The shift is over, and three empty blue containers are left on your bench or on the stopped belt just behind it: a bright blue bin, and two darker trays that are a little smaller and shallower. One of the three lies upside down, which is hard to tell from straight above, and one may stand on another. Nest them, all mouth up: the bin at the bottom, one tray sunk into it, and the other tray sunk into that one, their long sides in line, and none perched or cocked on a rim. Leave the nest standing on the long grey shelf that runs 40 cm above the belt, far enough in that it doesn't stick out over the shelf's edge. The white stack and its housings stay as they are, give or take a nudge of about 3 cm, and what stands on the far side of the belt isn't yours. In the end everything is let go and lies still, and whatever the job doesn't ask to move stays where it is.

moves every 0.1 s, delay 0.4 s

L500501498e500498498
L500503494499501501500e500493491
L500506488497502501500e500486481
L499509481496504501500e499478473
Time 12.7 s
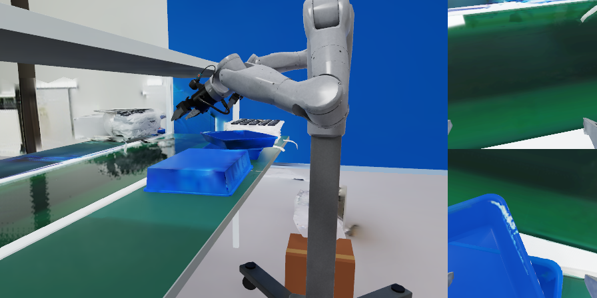C510 R499529651443582502504500600082e612464661 L457530536427558536545502589083e558511458

L499509478495506502500e499470467
L500509474494506503500e497462464
L502508476493509503500e495455464
L504507478492511503500e491449466
L505504481492513503500e487444471
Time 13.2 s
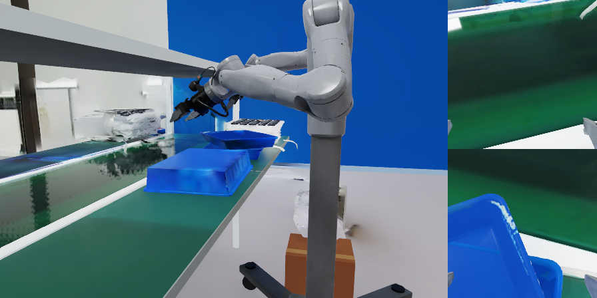C510 R499529651443582502504500600082e612464661 L457532530427557539551506586083e557503450

L507503487492516502500e484441477
L509502492492517502500e480441484
L511501496492517501500e478443491
L514502501492518500500e477447498
L515502505493518500500e477452503
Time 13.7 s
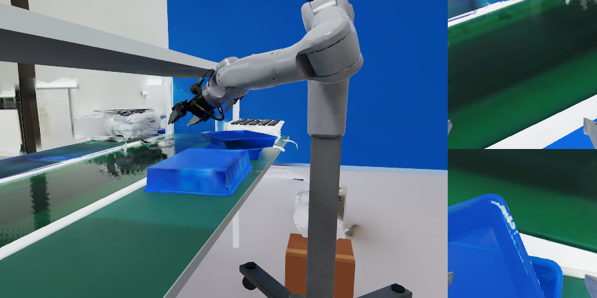C510 R499529651443582502504500600082e612464661 L459533523433556549567517572083e552479435

L516503506494516499500e478459507
L511499505496513500500e480463508
L512502506497511499500e479465510
L510506502496507498500e487480507
L503502500e496494502
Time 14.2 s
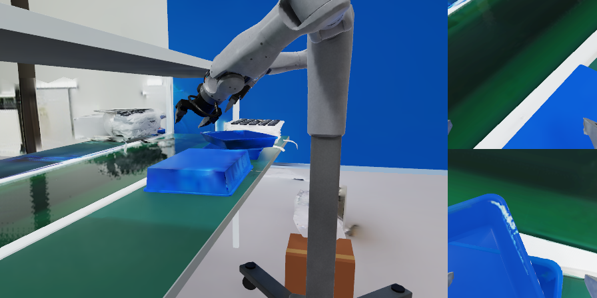C510 R499529651443582502504500600082e612464661 L466533525450561561586525545083e542455433

hold
hold
hold
hold
L495503499499504501460
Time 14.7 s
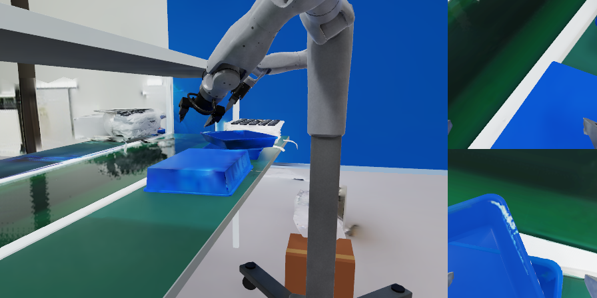C510 R499529651443582502504500600082e612464661 L469533526457564564590525536083e537446436

L490506499497508501460
L484511496495512501460
L480514496494515502460
L477517494493517503470
L477518494492518503486
L475518494492518502500
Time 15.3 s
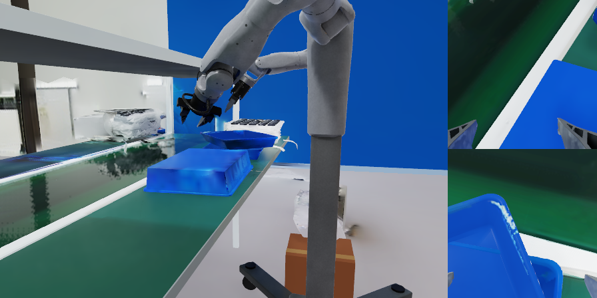C510 R499529651443582502504500600082e612464661 L466534526464564567593527525038e531444440

L474517495492518502500
L474523496493516500500
L476528497493514497500
L484534497494508492500
L491536500496502489500
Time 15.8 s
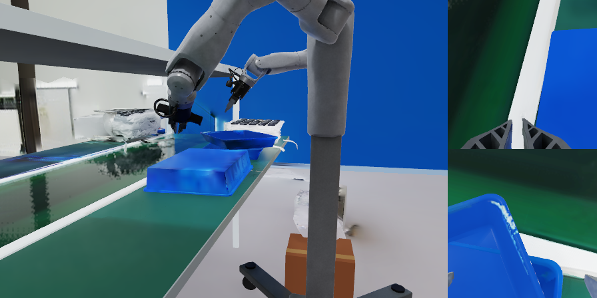C510 R499529651443582502504500600082e612464661 L453542524483571568594533490006e514441456

L498536499496501491500e485530532
L502533499497501493500e483518550
L513522495497501495500
L521515488495502498500
L522503492
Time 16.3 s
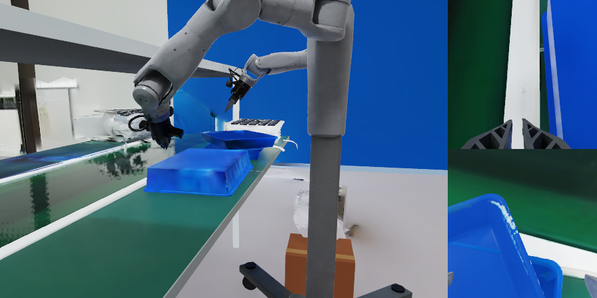C510 R499529651443582502504500600082e612464661 L446556525501576564595519476006e502451473

L526500492
L529500491
L529500491
L529501491
L529501491
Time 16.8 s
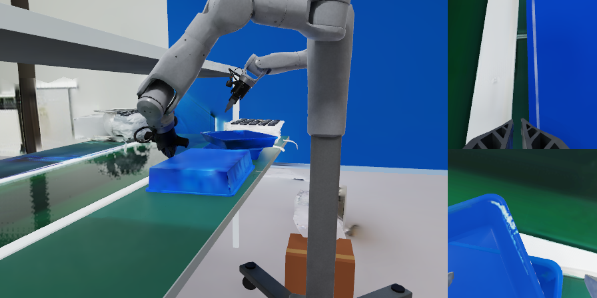C510 R499529651443582502504500600082e612464661 L453561523503577563596516476005e500450480

L530501491
L531501491
L519489493500501501500
L507476496501501505500
L505469496502499509505
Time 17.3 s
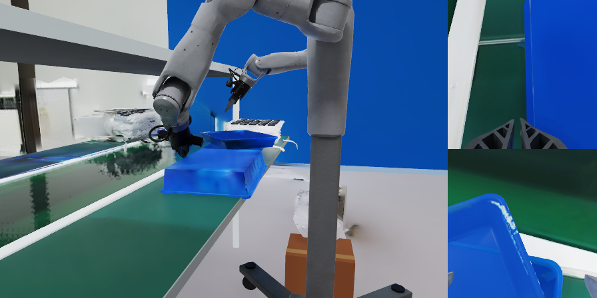C510 R499529651443582502504500600082e612464661 L465560520503577563596516476004e502441476

L511469494503498511500
L522475490504498511514e527476468
L528480489504499511513e530482465
L529482490505498510508
L529484490505498510514
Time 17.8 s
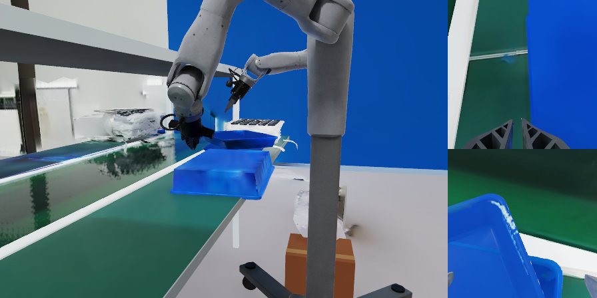C510 R499529651443582502504500600082e612464661 L472550517495576565593527476007e509431469

L532487488504498511513
L533488488504497511507
L521492494503498506500
L521494494503498506514
L527492490504499511514
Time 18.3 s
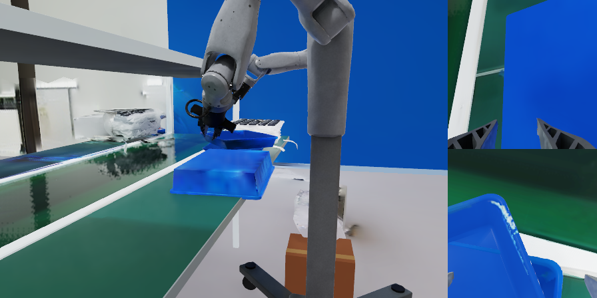C510 R499529651443582502504500600082e612464661 L486542510479569570585548479031e521423456

L536494488504498510508
L535495489503498511515
L535497490504498511515
L532498490504498510508
L533502490503498511516
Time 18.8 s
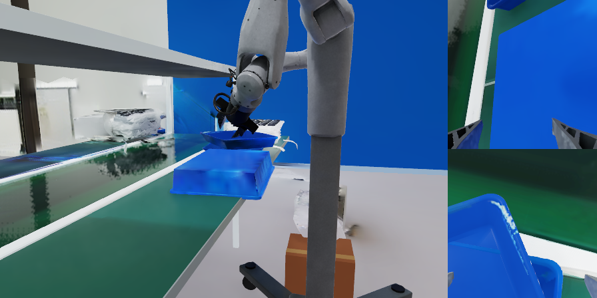C510 R499529651443582502504500600082e612464661 L499537505466559573575564483044e529422449

L535504490503498512515
L531505491503498509508
L530509492503499510512
L532513492503499514511
L525512493503498509506
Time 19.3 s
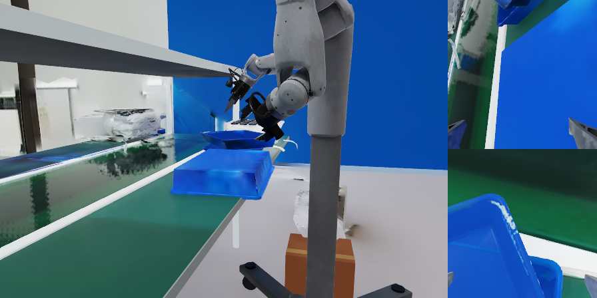C510 R499529651443582502504500600082e612464661 L515536500452544576557581489072e534430442

L523516495503499509500
L524521495503500515500
L519518497502499509500
L514522499502499509500
L511526501502501513500
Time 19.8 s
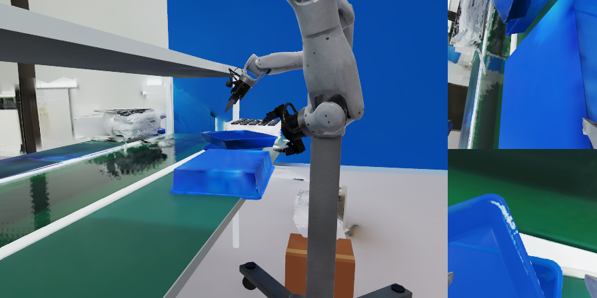C510 R499529651443582502504500600082e612464661 L528541496444529578538592493082e542448434

L509526502502500511500
L503521502502500509500
L502518502501500508500
L500515502501500506500
L500512503501500505500
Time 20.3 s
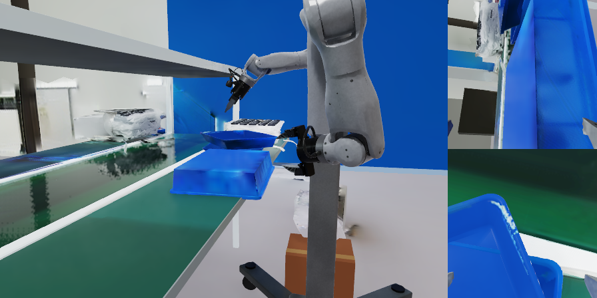C510 R499529651443582502504500600082e612464661 L535553495440514579519598497082e553468431

L500510503501500504500
L500508503501500503500
L500506502501500503500
L500505502501500503500e514510503
L500506502501500503500e515509503
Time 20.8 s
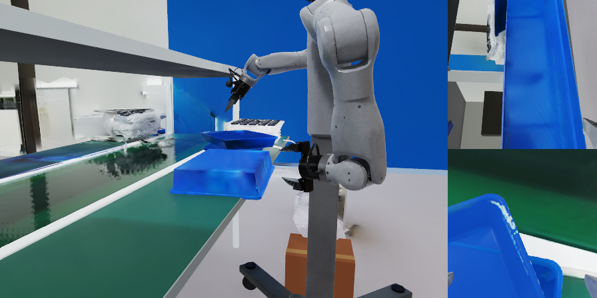C510 R499529651443582502504500600082e612464661 L536560495439507579509600498082e561479433

L501507500500499502500
L501504501
hold
hold
hold
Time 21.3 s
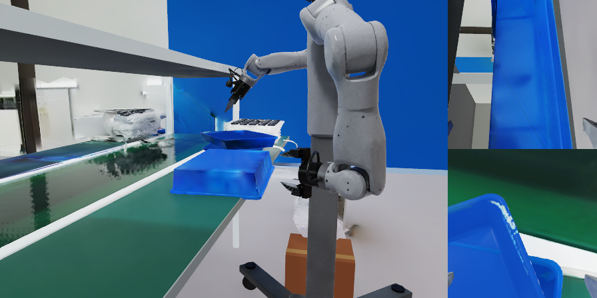C510 R499529651443582502504500600082e612464661 L536564496439504579504600498082e565483434

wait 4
L490501507
L479502514501499501500
L475500515
L478500514
L480498512
L480495512
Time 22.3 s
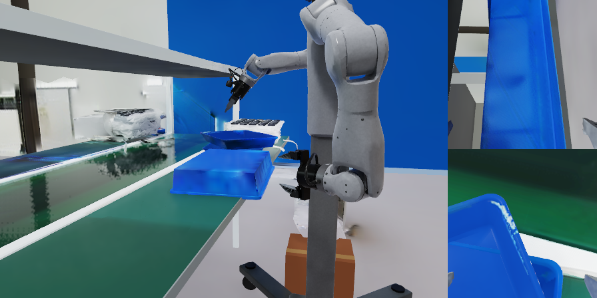C510 R499529651443582502504500600082e612464661 L532565498439503579504600499082e565485435

L487486506e499487494
L494477502e498479491
L497470500
L495465501
L493462501
